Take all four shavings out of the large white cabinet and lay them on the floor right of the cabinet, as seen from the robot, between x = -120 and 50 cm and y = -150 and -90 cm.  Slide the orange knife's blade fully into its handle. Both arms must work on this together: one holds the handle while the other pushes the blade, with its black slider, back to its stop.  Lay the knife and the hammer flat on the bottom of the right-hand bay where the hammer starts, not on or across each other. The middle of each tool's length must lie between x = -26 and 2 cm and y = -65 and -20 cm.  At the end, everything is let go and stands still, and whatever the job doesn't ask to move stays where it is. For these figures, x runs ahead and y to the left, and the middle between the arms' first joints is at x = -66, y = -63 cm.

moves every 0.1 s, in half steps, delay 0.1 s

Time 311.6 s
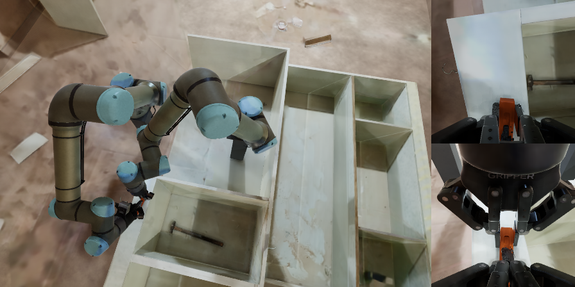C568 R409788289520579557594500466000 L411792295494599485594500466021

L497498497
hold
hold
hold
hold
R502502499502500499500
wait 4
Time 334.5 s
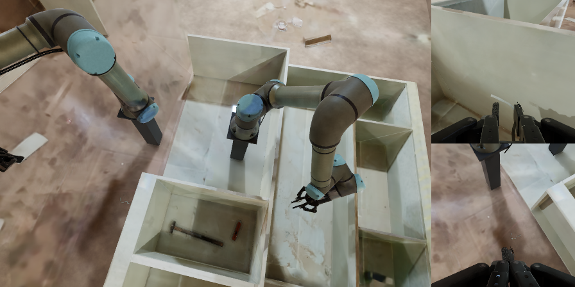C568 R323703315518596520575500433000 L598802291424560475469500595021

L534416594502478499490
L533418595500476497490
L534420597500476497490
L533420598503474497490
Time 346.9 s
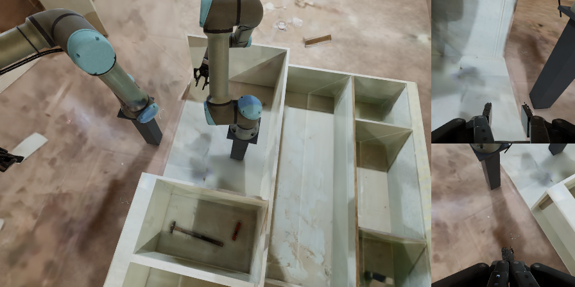C568 R323703315518596520575500433000 L476797462464563432408485535040

L598432496504498507500
L587440498504498507500
L550468497
L523488499
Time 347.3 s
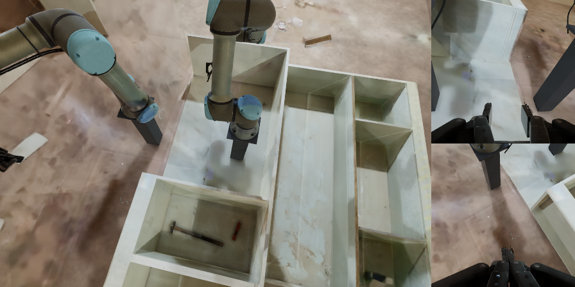C568 R323703315518596520575500433000 L493785461462563433408480533040

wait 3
L508500501
L530498508500504497500
L564496520500510494500
L601494527501518492500
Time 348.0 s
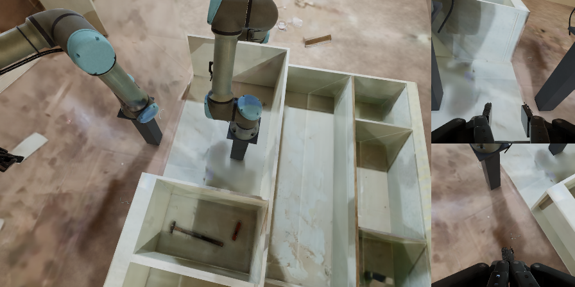C568 R323703315518596520575500433000 L498784462461564433408480534040

L634490529500522487500
L663486523498526486500
L686484511499530483500
L704482491497534484500
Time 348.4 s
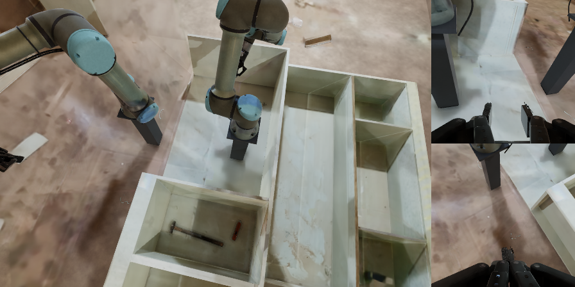C568 R323703315518596520575500433000 L522782466457566439413488547040

L716478468496536483500
L720474441493538482500
L718470414492538481500
L707468389487538482500
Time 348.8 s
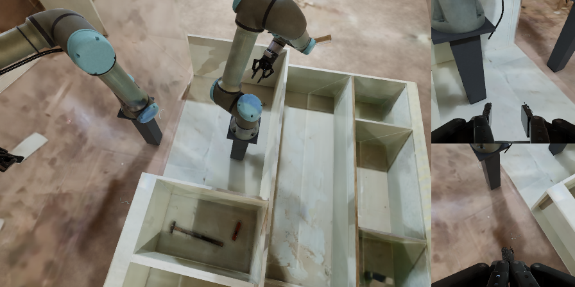C568 R323703315518596520575500433000 L560779459452569447425498566040

L691464366486538483500
L668464351486538486500
L642462342487536487500
L618464341487534490500
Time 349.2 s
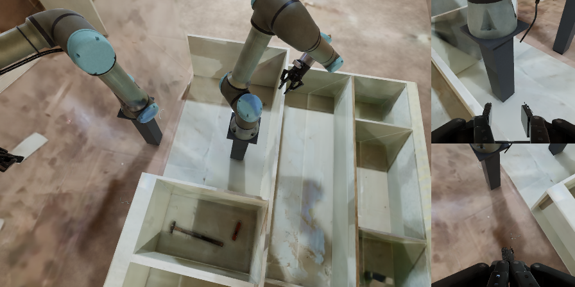C568 R323703315518596520575500433000 L594773435447570453443511581040

L593466346485532492500
L569470361486528493500
L547472382488522495500
L530478412492516496500
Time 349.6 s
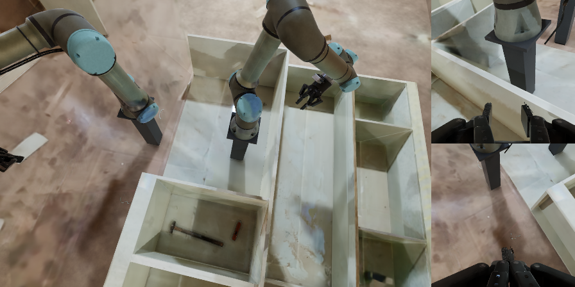C568 R323703315518596520575500433000 L610767409441569458460521589040

L516486445496510498500
L508494475
L502496493
hold
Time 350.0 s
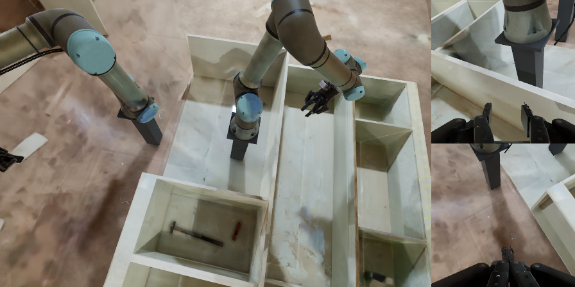C568 R323703315518596520575500433000 L613765399440569459466524591040

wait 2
L510504494
L536522478504502499500
L577550449510504497500
L613582413517508496500
L635610374520510493500
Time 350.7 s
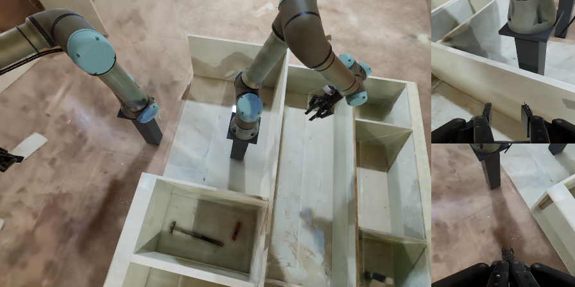C568 R323703315518596520575500433000 L621770394440571463468521592040

L644638332524512491500
L636664289524512488500
L584612351516508491500
L563626327515508490500
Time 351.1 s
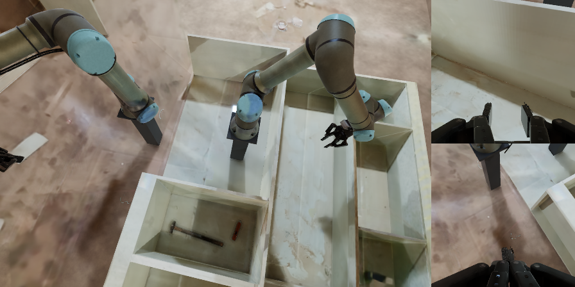C568 R323703315518596520575500433000 L646794363443579477475510596040

L547650288514508486500
L538636309512508490500
L506642305509506489500
L477660279508506488500
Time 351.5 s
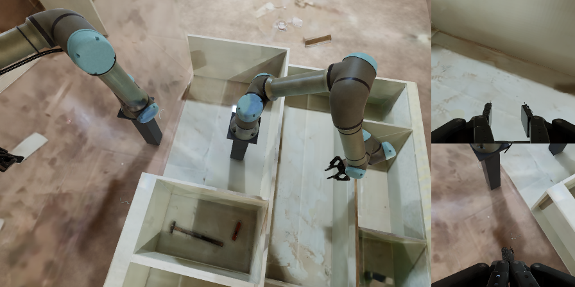C568 R323703315518596520575500433000 L654817331447584486480503598040

L475646302508504488500
L446642318505504491500
L421650316504504489500
L425634336502504490500
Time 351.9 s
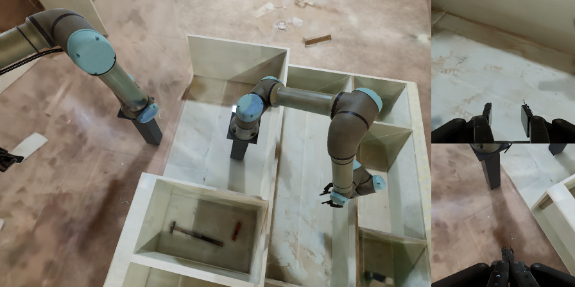C568 R323703315518596520575500433000 L648843295453588491483501598040

L411620366501504492500
L403618378499502493500
L371644355501504492500
L394610401
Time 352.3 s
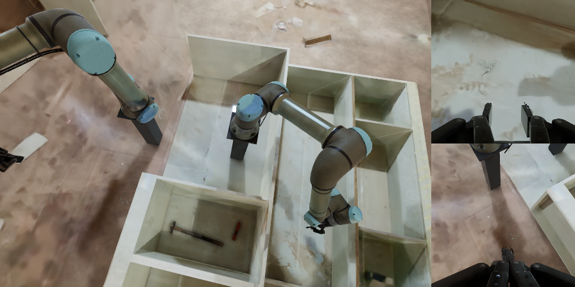C568 R323703315518596520575500433000 L630867267458591492485501599040

L430568444500502497500
L469532476
L492508496
hold
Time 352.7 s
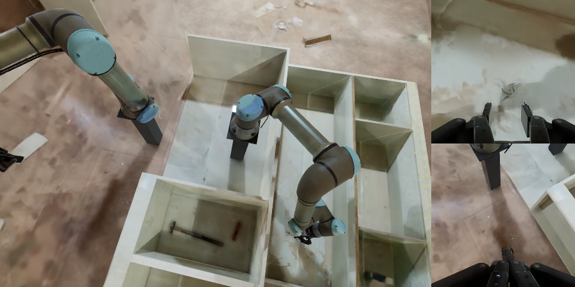C568 R323703315518596520575500433000 L619878257460591493486502599040

hold
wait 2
L500502500500502500500
L497504500502510499500
L494508500503522497500
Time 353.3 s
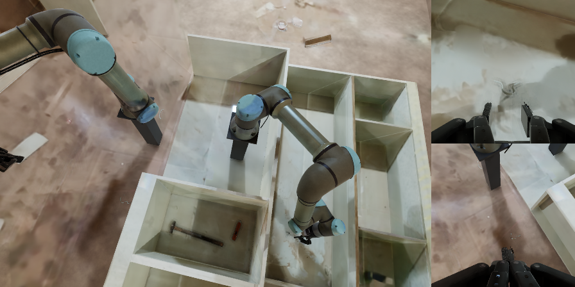C568 R323703315518596520575500433000 L619879257460591493487502599040

L489510499505536496500
L486510499507546496500
L482508500509556498500
L480504501511564501500
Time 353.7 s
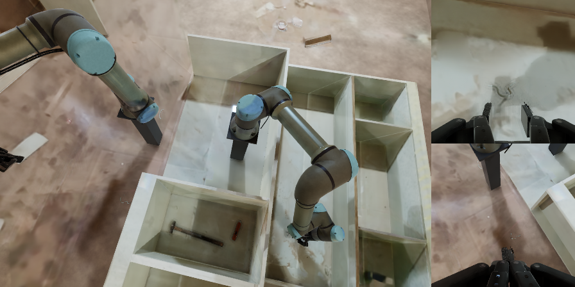C568 R323703315518596520575500433000 L617880257462592505509499600040

L480498504511570504500
L481492503512572505500
L481486505512574508500
L480480504515574511500
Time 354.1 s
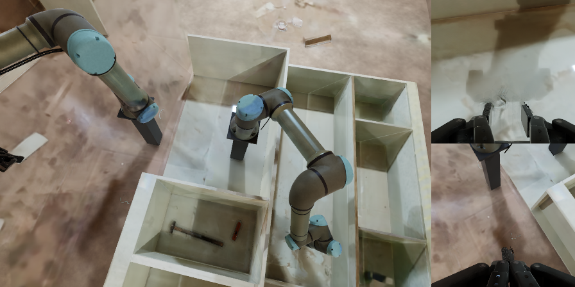C568 R323703315518596520575500433000 L614879257467590527550493586040

L481474505516572516500
L483470504514568517500
L487470506514562517500
L488470505513556515500
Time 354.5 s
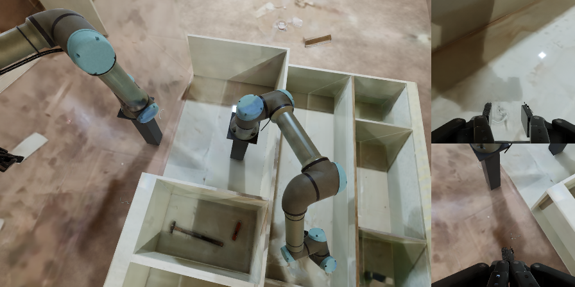C568 R323703315518596520575500433000 L611874258475584548583493555040

L492472499513546515500
L493478501510534512500
L496486501506520508500
L497494503503508503500
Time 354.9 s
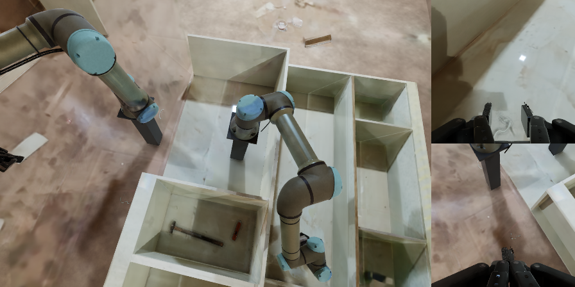C568 R323703315518596520575500433000 L609870259483578560595498531040

hold
hold
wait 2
L502528496500504500500
L502584493500508500500
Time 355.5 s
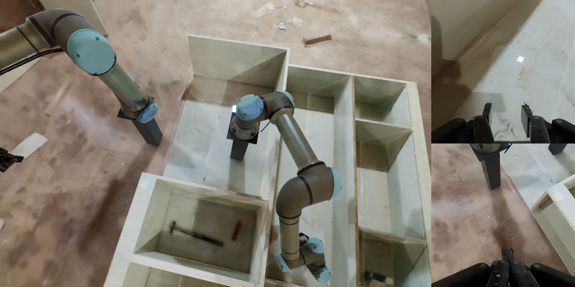C568 R323703315518596520575500433000 L609869259483578561596498529040

L500610494500510500500
L498576501500506500500
L498524501
hold
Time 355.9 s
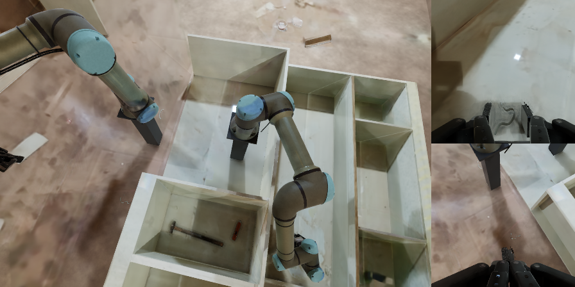C568 R323703315518596520575500433000 L609883258486578561597498524040

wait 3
L500502500
hold
hold
L500504500
L500504500
L498504501
L500504503
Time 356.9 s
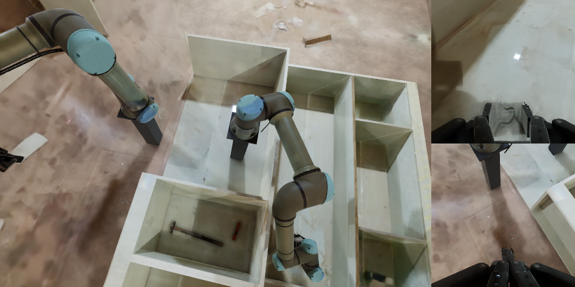C568 R323703315518596520575500433000 L609884258486578561597498524040

L500504503
L500504500
L500500500
hold
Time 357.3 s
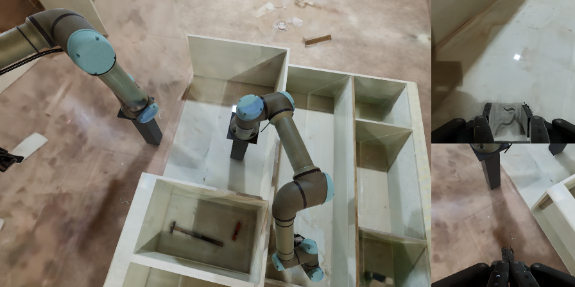C568 R323703315518596520575500433000 L609884258486578561597498524040

L500498500
L500496500
L500494500
L500492497
L500494494
L502494496
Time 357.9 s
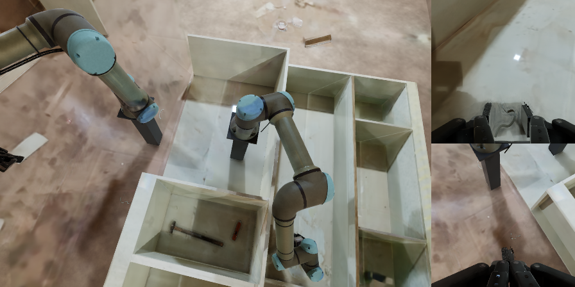C568 R323703315518596520575500433000 L609883258486578561597498524040

L500496497
hold
L500496497
L500498497
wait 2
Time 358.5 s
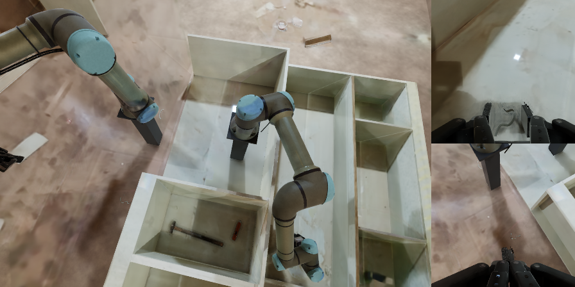C568 R323703315518596520575500433000 L609883258486578561597498524040

hold
hold
L500502500
L501504502
hold
L500504503
L500504503
L500504503
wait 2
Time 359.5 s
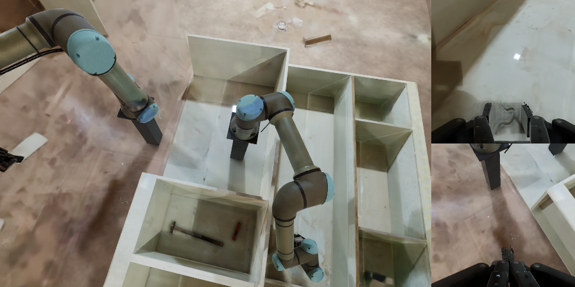C568 R323703315518596520575500433000 L609883258486578561597498524040

hold
hold
L501500502500500500469
L501500502500500500469
L500500500500500500471
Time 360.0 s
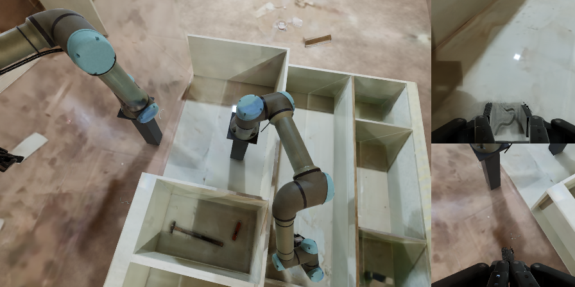C568 R323703315518596520575500433000 L609884258486578561597498524031

L502498499500500500486
L500498500500500500487
L500500500500500500488
hold
